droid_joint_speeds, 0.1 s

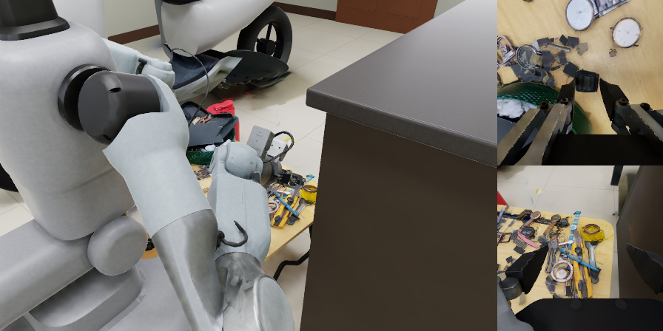R joints -80 38 17 137 62 -30 40, 423 -214 157, 81 12 -58, 13 -99 -2, 92. L joints -17 -33 71 -110 2 26 60, 388 179 50, 7 -12 -99, -87 47 -12, 30. Camera -276 -670 752, 63 53 -56, 64 -77 0

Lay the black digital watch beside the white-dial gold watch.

[0.00, 0.00, 0.00, 0.00, 0.00, 0.00, 0.00, 0.00, 0.00, 0.35, 0.14, -0.37, 0.20, -0.21, 0.00, 1.00]
